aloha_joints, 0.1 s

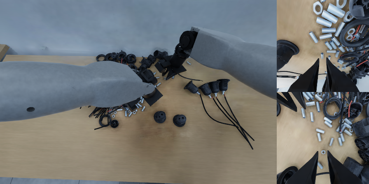R joints -45 -14 68 50 21 6 70, 595 13 30, -20 28 -94, 83 56 -1, 26. L joints 51 41 -96 -91 -105 -44 17, 478 85 31, 17 -19 -97, 74 67 0, 20. Torso joints -171. Base. Head 0 62. Camera 247 121 573, 42 4 -91, 8 -100 -1
[0.882, 0.713, -1.683, -1.597, -1.840, -0.759, 0.297, 0.22, -0.783, -0.245, 1.191, 0.877, 0.364, 0.099, 1.216, 0.28, -0.171, 0.000, 0.000, 0.000, 0.000, 1.089]

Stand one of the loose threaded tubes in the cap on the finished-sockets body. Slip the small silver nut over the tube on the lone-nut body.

[0.875, 0.702, -1.685, -1.577, -1.843, -0.750, 0.297, 0.23, -0.790, -0.231, 1.202, 0.842, 0.371, 0.147, 1.216, 0.29, -0.171, 0.000, 0.000, 0.000, 0.000, 1.090]
